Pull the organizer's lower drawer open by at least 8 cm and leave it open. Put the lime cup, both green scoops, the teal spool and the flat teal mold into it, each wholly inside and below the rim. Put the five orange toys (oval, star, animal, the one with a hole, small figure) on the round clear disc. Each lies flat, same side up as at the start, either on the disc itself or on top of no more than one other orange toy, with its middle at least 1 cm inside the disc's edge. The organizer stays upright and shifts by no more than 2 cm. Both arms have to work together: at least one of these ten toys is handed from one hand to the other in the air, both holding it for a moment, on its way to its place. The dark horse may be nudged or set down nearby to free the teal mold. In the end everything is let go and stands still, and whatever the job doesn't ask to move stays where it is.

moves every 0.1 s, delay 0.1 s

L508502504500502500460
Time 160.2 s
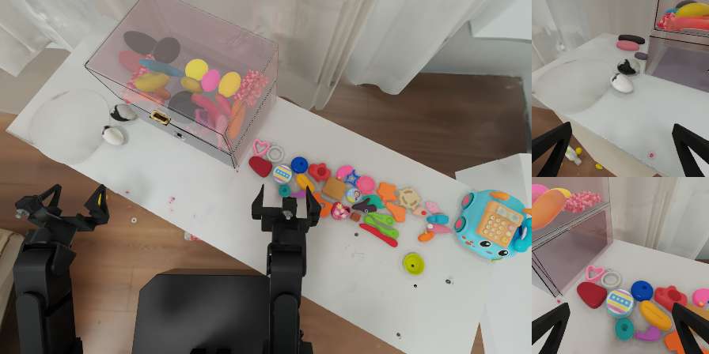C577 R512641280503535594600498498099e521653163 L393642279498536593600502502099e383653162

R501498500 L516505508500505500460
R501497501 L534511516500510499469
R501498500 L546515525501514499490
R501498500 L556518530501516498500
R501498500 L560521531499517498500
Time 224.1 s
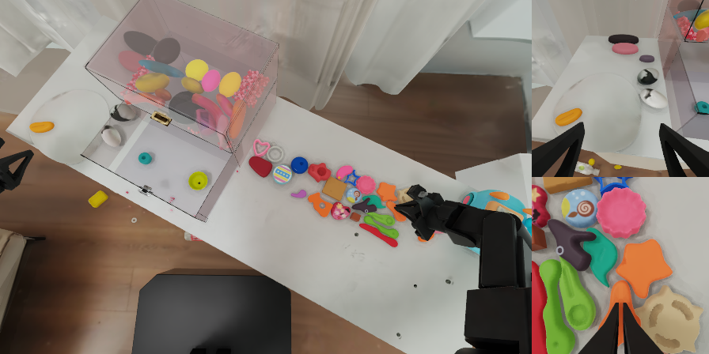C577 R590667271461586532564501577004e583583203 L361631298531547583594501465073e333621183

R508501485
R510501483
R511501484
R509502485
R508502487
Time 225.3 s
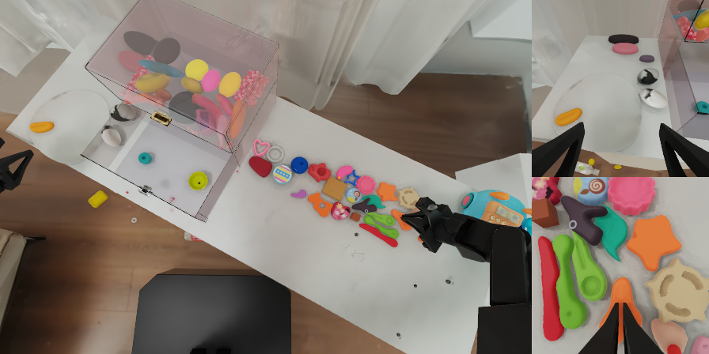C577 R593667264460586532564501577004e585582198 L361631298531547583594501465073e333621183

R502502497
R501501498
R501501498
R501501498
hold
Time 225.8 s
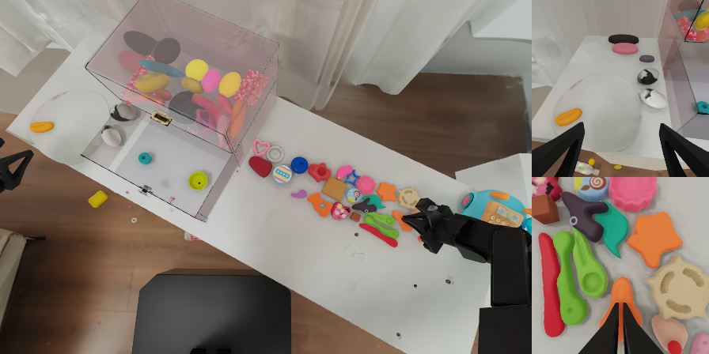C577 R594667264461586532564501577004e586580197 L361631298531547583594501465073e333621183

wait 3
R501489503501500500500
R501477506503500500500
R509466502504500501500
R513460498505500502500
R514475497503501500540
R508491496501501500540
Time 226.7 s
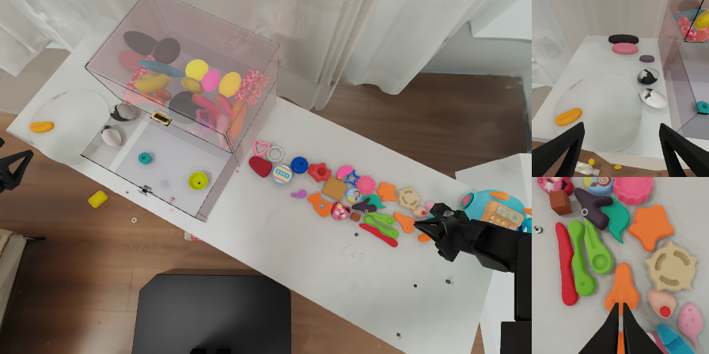C577 R599660259462588530564501577010e588577194 L361631298531547583594501465073e333621183

R499505502501500501535
R498510506502500502515
R496508507501500502506
R494503509
R494497510503500501500
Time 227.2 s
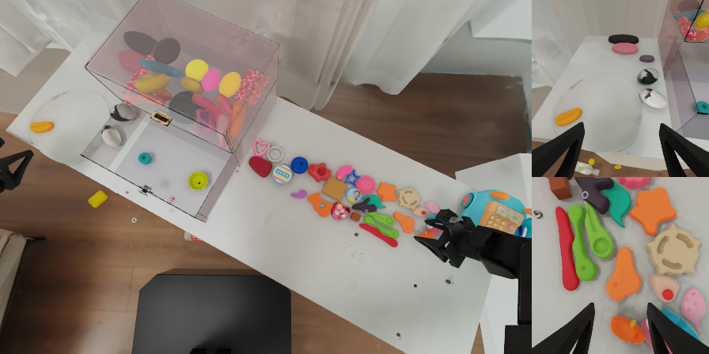C577 R601662256462588529564502577051e588576193 L361631298531547583594501465073e333621183

R495496510503500501500
R494495510503500503500
R494494511503500503500
R497496509
R498497507
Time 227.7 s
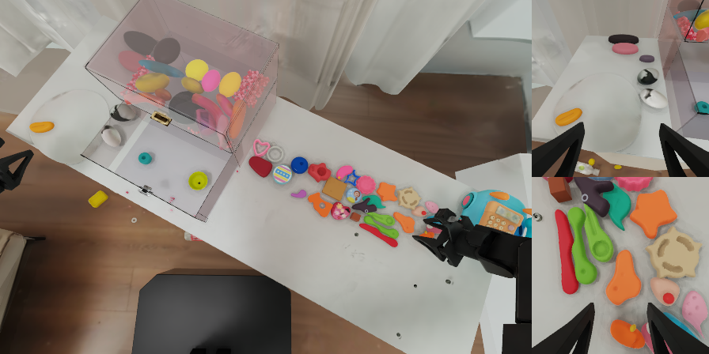C577 R600662258462587530564501577051e588577194 L361631298531547583594501465073e333621183

R499499503
hold
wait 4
R498501503
R497503504
R495504504501500500500
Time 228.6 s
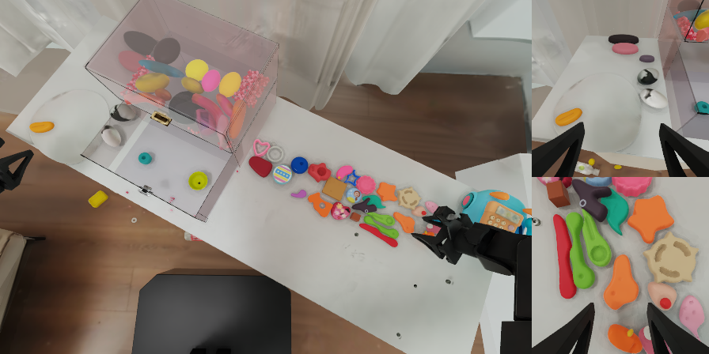C577 R600662258461587530564501577051e588577194 L361631298531547583594501465073e333621183

R495505503
R495506502
R494509499
R493510500
R496509498
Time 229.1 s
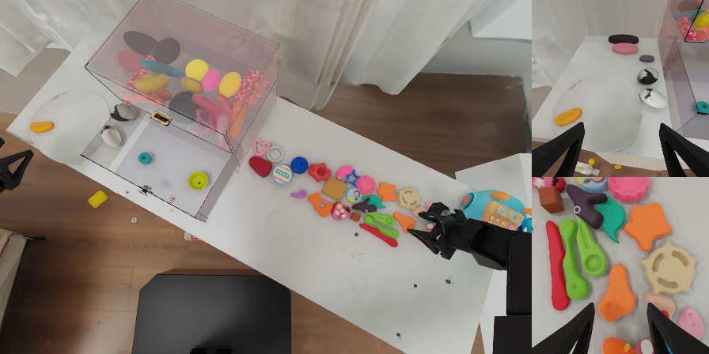C577 R598663261462587532564500577051e587579195 L361631298531547583594501465073e333621183

R498509498
R500511496
R500512495
R501511494
R500511494
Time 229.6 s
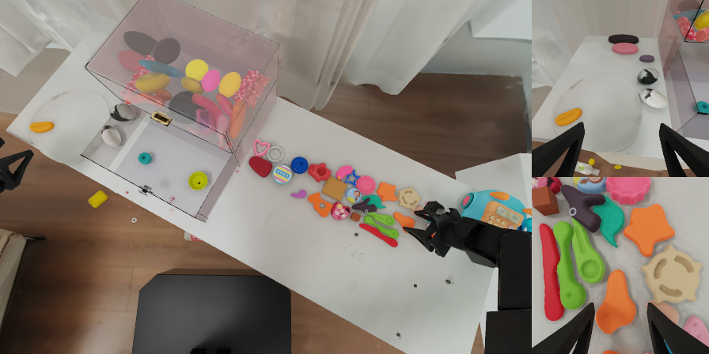C577 R597666262461586533564499577051e586580197 L361631298531547583594501465073e333621183

R501511495
R500509494
R501507494
R500504494
R500504494
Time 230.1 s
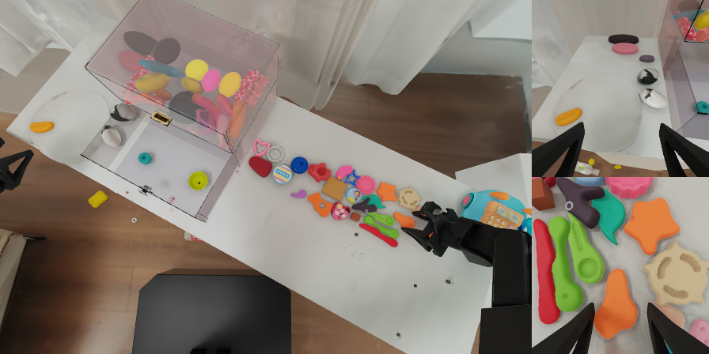C577 R597668262461586533564499577051e585581198 L361631298531547583594501465073e333621183

R500504495
R500503495
R500502496
R500502497
hold
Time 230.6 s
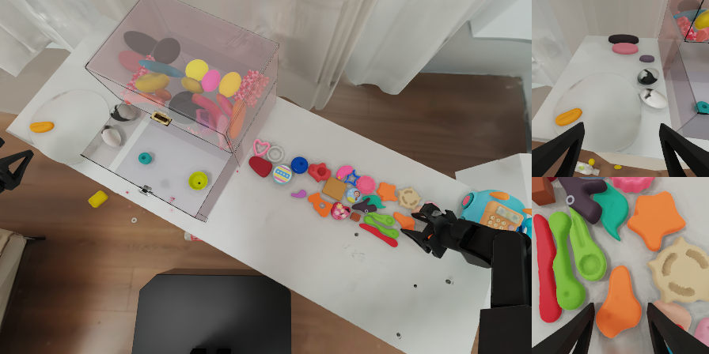C577 R597669261461587532564500577051e585582198 L361631298531547583594501465073e333621183

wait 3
R500500499500500499495
R500500499500500499495
R499501499500499500490
R499501500500500500490
R501501499500500499490
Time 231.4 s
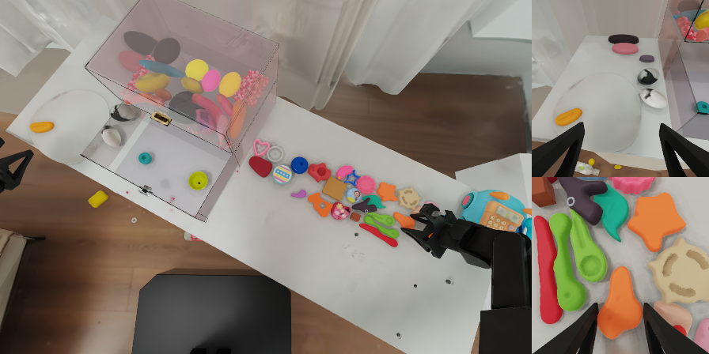C577 R597669261461586532564500577041e586582198 L361631298531547583594501465073e333621183

R501500499500500500490
R499501500500499500495
R500501500500500500495
R501500500500500499495
R501500500500500500505
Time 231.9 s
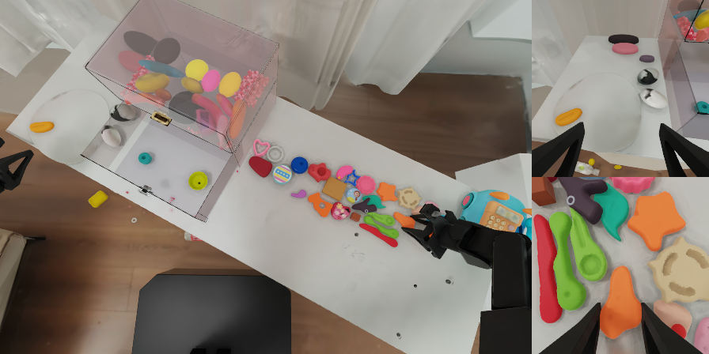C577 R597669261461586532564500577038e586582197 L361631298531547583594501465073e333621183

hold
hold
hold
hold
R501488503501500500500 L506499498500502499500
R501477506503500500500 L512499496500504499500
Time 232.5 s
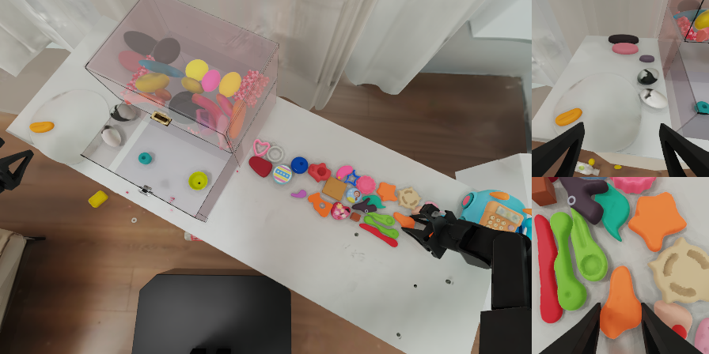C577 R597669261462587532564500577038e586581197 L361631298531547582593500464073e333621183

R495464508504499500500 L524499492501508499495
R490455506503498501500 L536497488502512498495
R471458506503494501500 L549496484502516498490
R455466506503492501500 L556496482501517498490
R435476503502488502500 L559495480502518498490
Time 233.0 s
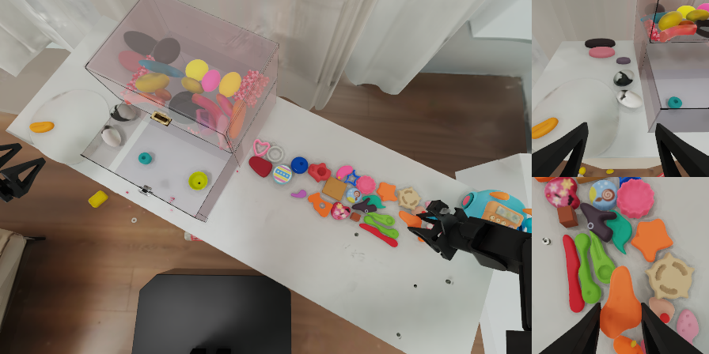C577 R590654262462587531562499579038e589575190 L376630292547546576585499447061e333621183

R428484498501486502500 L562495480502519497490
R424484497501485502500 L563496481502519496490
R424483496500486502500 L562494482502519496491
R426482496500486502500 L561490484503518496500
R426480498501486502500 L561486485504518496500
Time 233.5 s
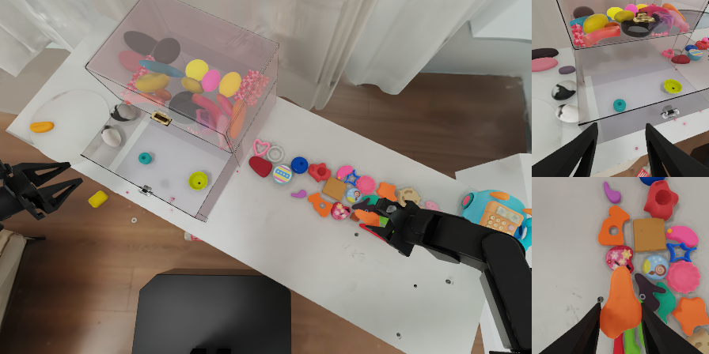C577 R561649261458588522547500588038e590573186 L399631283567544560568497426046e336623186

R424477502503486503500 L562487483504519496500
R418477503503485504500e493518517 L561488483503519496500
R417479501502485503500e490523523 L560488483503519496500
R419477503503486504500 L560488483504518496500
R422476500502486504500 L560488483503518496500e529511528
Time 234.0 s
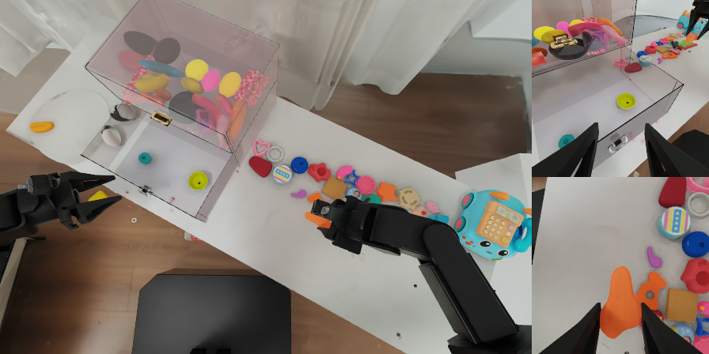C577 R530643260456589513530501595038e588578193 L425628274584539538542497409045e343627195

R424474502502486504500 L560489482503519496500
R423477500502485503500 L559488484503518495500
R423479499502486503500 L556491486502517497500
R427478498502487503500 L550493488501515497500
R433478497501487503500 L546492489501514497500
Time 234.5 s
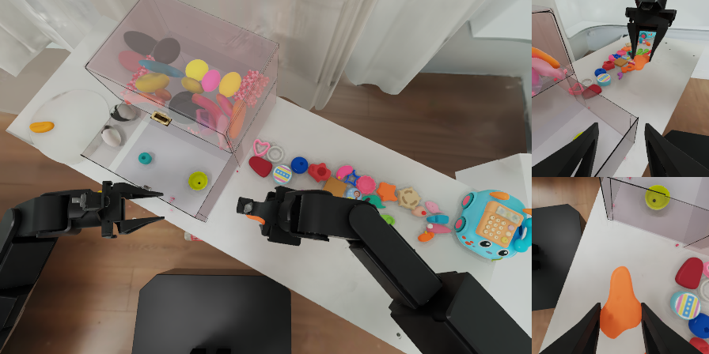C577 R496635262453588505511500599038e578586210 L451625264593534512513499401045e355631206

R450482498501490503500e474511531 L533494493500510498500
R465486499501493502500e480507521 L523495497501507499500
R483490499501497502500 L512496500501503499500
R491492500 L508497502
R495492501 L506497502
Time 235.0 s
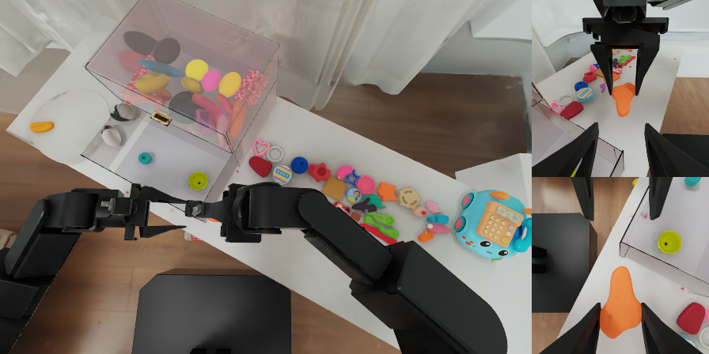C577 R480632261452588499500501600038e569590222 L461625261595532501501499400045e362631213

R496493501 L506497502
R496493501 L506497502
R496493501 L506497502
R496494500 L505497502
R496495500 L502498502
R497497500
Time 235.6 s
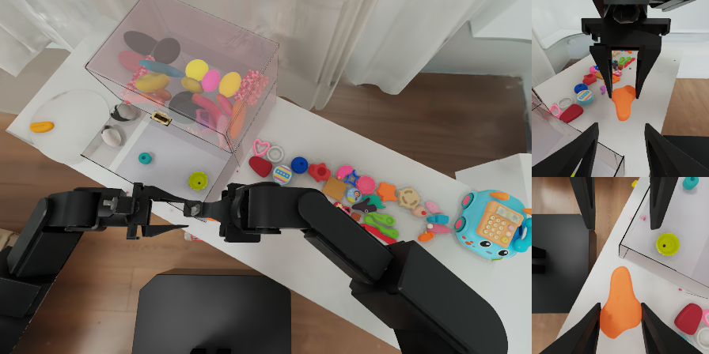C577 R479631261451587500500500600038e569590222 L463624261595531500500499400045e363631214

R499498500
hold
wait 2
L505502499
L509505499
L517508497
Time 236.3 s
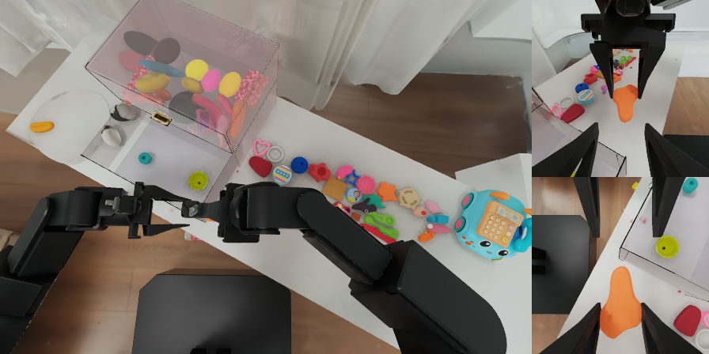C577 R478630261451587500499500600038e568590222 L464624261595532501500500400045e365631214

L521512496
L521512495
L518512495
L511511496
L508510496
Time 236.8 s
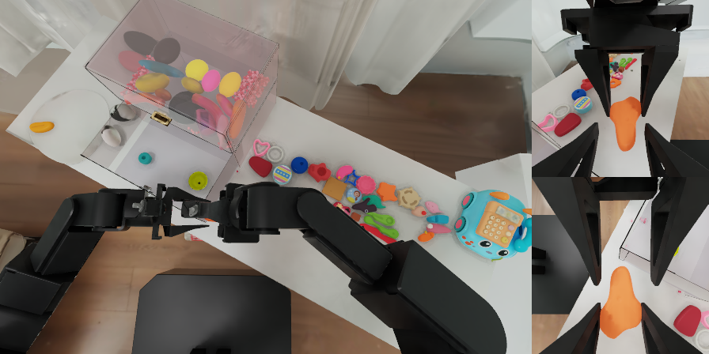C577 R478630261451587500499500600038e568590222 L473627261595531500500502400045e371634216

L503507497
L501506496
L500506496
L499506496
L499506496
L499506496
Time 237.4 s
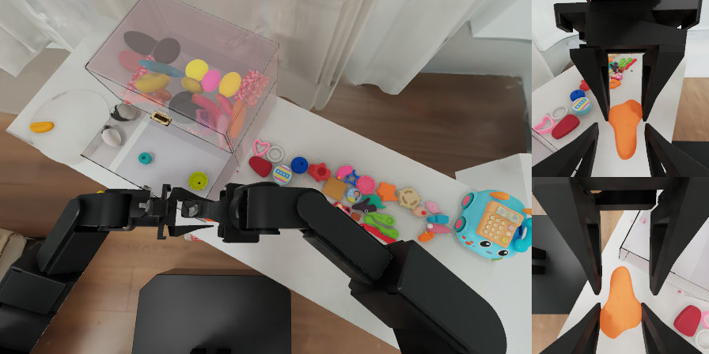C577 R478630261451587500499500600038e568590222 L474628261595531500500502400045e373635216

L499504497
hold
hold
hold
L499500500500500500495
L499500500500500500495
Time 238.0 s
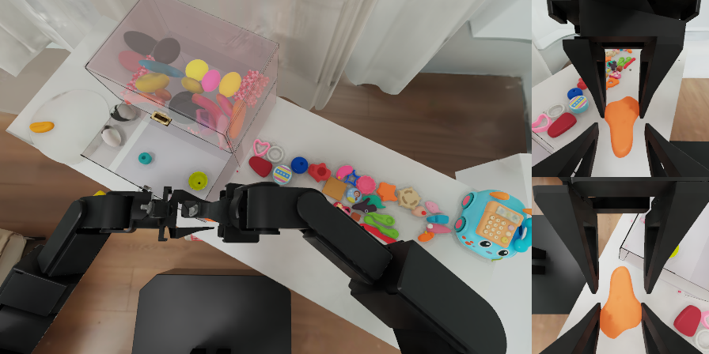C577 R478630261451587500499500600038e568590222 L474629260595531500500500400044e373635215

L499500500500500500490
L499500500500500500490
L500500500500500500490
L500500500500500500490
L500500500500500500490
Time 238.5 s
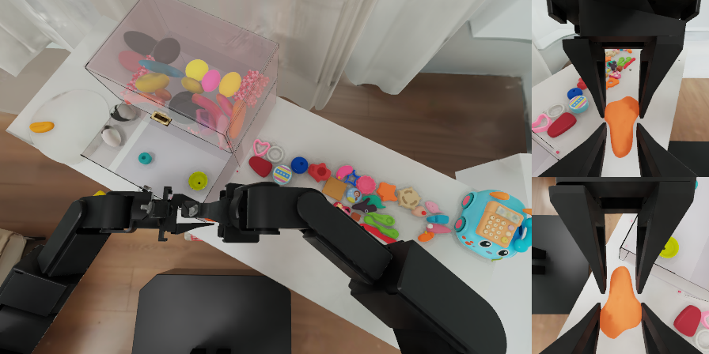C577 R478630261451587500499500600038e568590222 L474629260595531500500500400027e373635215

L500500500500500500490
L500500500500500500490
L500500500500500500495
L500500500500500500495
L500500500500500500495
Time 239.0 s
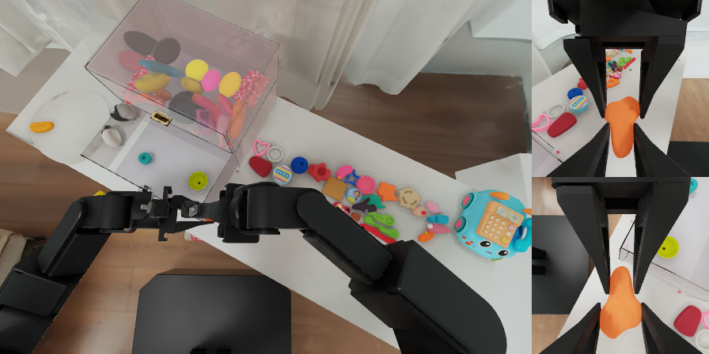C577 R478630261451587500499500600038e568590222 L474629260595531500500500400023e373635215

L500500500500500500505
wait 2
R500500501500500500520
R500500501500500500520
R500500501500500500514
hold
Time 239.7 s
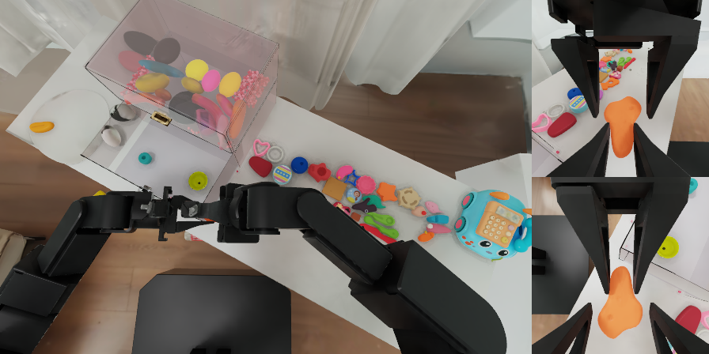C577 R478630261451587500499500600056e568590222 L474629260595531500500500400023e373635215

hold
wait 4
R503495500 L495498500
R506491500 L489496501
R514486502500504499514 L475494506500496500500
R522485503498507499514 L460495512501491501500
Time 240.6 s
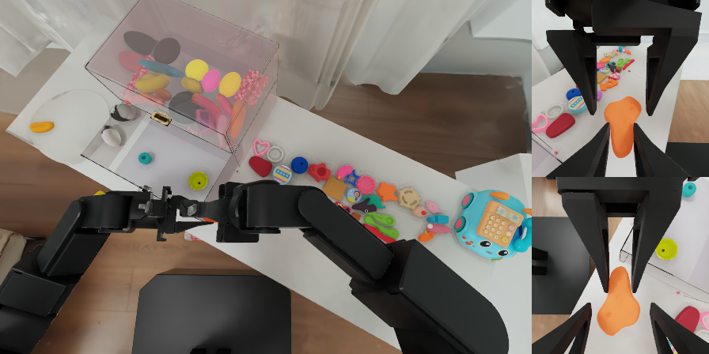C577 R479627261450587499499501600059e569589222 L473628260595530500500499400023e371635214

R532491504497513498508 L447493521500484502500
R534499506496519498500 L444494526499480502500
R537508504495522498500 L442494529500477501500
R537514502493523498500e519490474 L441495530500476502500
R538517502492523498500e517491475 L441496530500475503500
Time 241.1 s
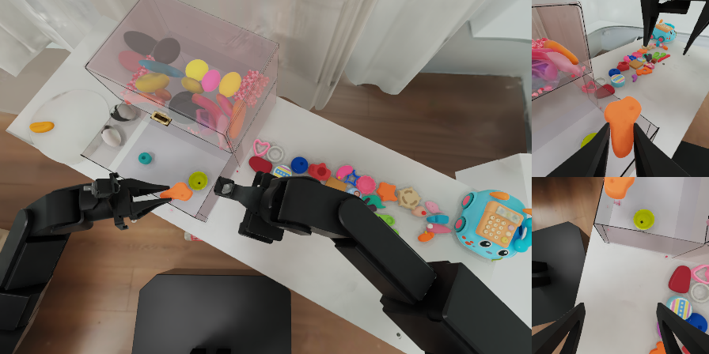C577 R493625265453588509529506595069e577584213 L448628273590533529532495405023e358634204

R538516502492523497500 L441495531501475503500
R537516502492523498500 L442494530500476502500
R537517501492523498500 L441495530500475502500
R538515503493524497500 L440494531500475503500
R538514504493524498500 L442495530499476502500
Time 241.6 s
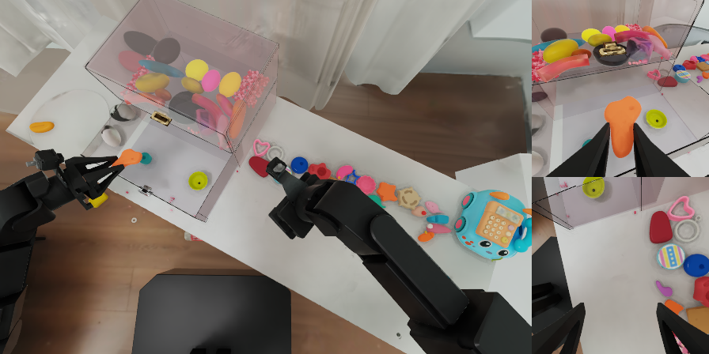C577 R511631269461591516567516573069e583581204 L419628290567538564571494429023e352634195

R537515504493524498500 L441495531499475503500
R539516504493524498500 L439496532499475503500
R540516505492524498500 L440499534499475502500
R543516506492525497500 L441500536499475502500e509500514
R542515506493526497500 L447504539499476501500
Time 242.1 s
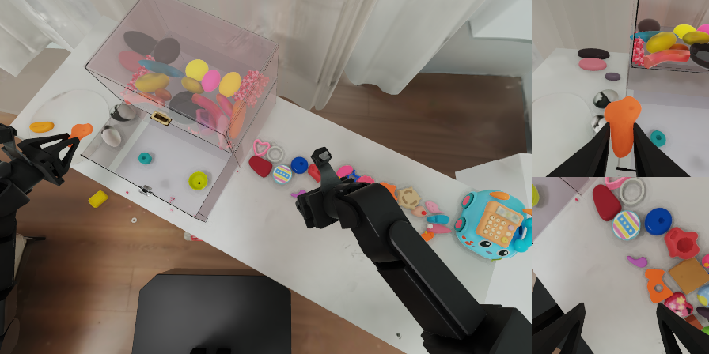C577 R528637272471594520591520537069e586579199 L390629305531543585594498467023e352634195

R541516505493525498500 L455512540499478499500
R541516505492525498500 L461526541498480500500
R543516506492526498500 L461534541498480500500
R541515506492525498500 L463537541497480500500
R539516506492525498500 L465540540496481500500
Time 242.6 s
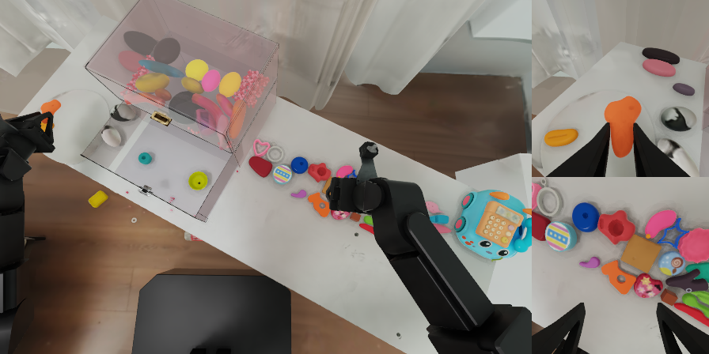C577 R547642275484597519598518492069e586580198 L365638323495543590600500506022e358634205

R537517507493525498500 L472539537497485499500
R533516509493524499500 L477539533496488500500
R534515509493524499500 L486539526496492500500
R536513511494525499500 L494537521497497499500
R536514510494525499500 L500531514
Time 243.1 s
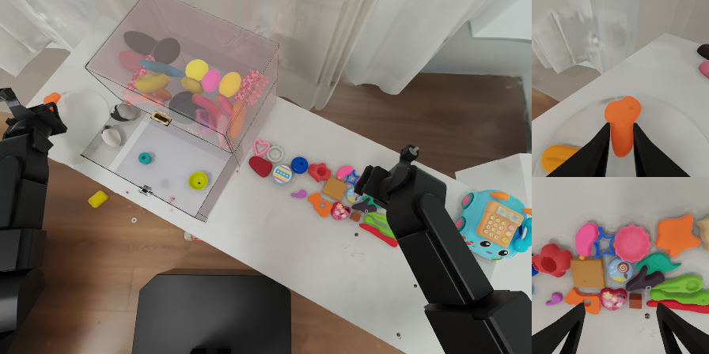C577 R566649278494599511586511449069e584582202 L351655338475544586596501527022e365628219

R536515509493525499500 L500526509497499499500
R536515509493525498500 L504514507
R536516509493524498500 L507505506
R529519505494518498500 L507497506
R523523502495514497500 L506495506
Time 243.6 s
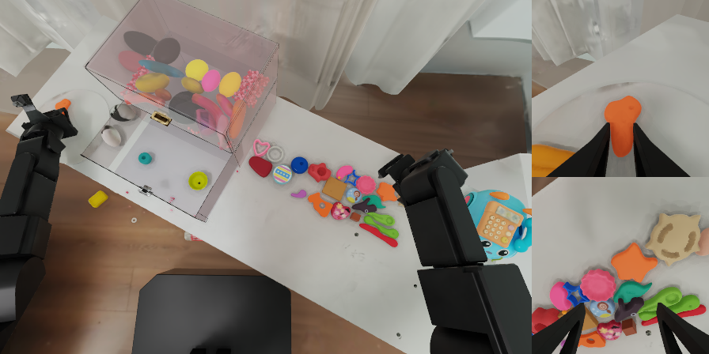C577 R582654283498600503559504419069e579585211 L350666339474547584596501529022e367624224

R513521499497508498500 L506495506
R506517499498503499500 L507495506
R502510498 L506494506
R501508497 L507494506
R499506497 L506494505
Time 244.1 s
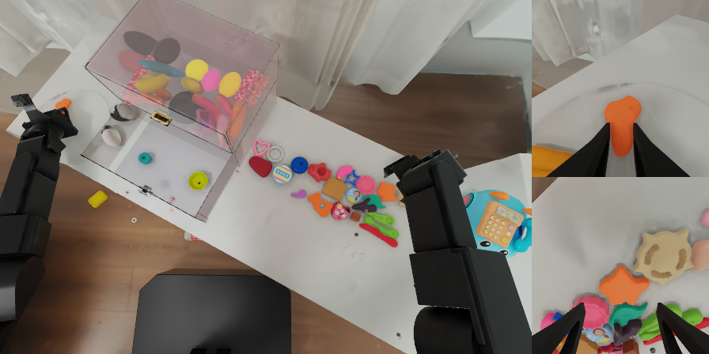C577 R587660283500600500550500413069e575587215 L350666340474547584596501529022e367624225

R499506497 L503496503
R499506497 L501498502
R499506497 L500498501
R499505498
R499503499
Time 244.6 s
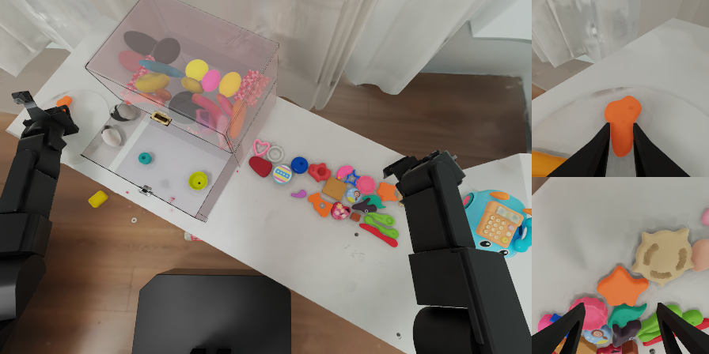C577 R586661283500600500550500413069e575588215 L351665341475547585596500529022e368623226

hold
hold
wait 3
R501500500500497500495 L500501500500500500516
R501500500500493500495 L500501500500500500516
R503495499500486499494 L500500500500500500512
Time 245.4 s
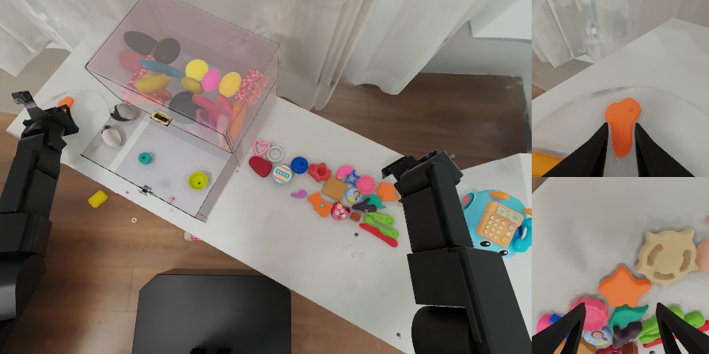C577 R586661284500600500553500415066e575588215 L351665341475547585596500529031e368623226

R505492498500481498500
R507490497500478498500
R508491497501476498500
R506492498501476499500 L497497498
R504493499500477500500 L493493497501500501500
